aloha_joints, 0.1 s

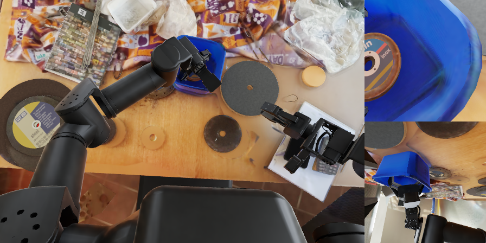R joints 29 -58 -7 -111 57 -42 -8, 329 -213 180, 50 81 -30, 9 30 95, 40. L joints -49 17 -69 -71 -45 5 -67, 507 14 36, 22 -14 -97, -68 69 -25, 106. Camera 154 35 849, 17 1 -99, 9 -100 0
[-0.861, 0.297, -1.197, -1.234, -0.782, 0.085, -1.169, 1.00, 0.503, -1.006, -0.128, -1.941, 0.996, -0.729, -0.133, 0.38]

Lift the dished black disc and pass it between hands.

[-0.861, 0.297, -1.197, -1.234, -0.783, 0.087, -1.170, 1.00, 0.503, -1.006, -0.128, -1.941, 0.996, -0.729, -0.133, 0.37]
